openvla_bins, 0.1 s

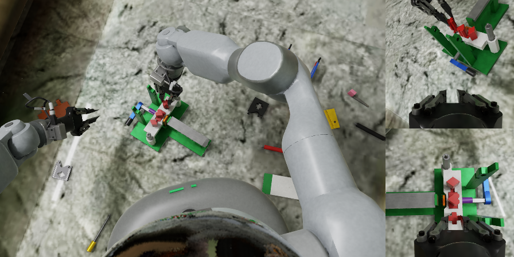R -93 -89 1185, -15 44 89, -84 -53 12, 23. L -316 -50 1140, 45 -28 85, 13 96 24, 19. Camera 1261, 0 -24 -97

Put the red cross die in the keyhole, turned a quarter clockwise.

128 128 129 128 128 129 0 128 128 128 128 128 128 47
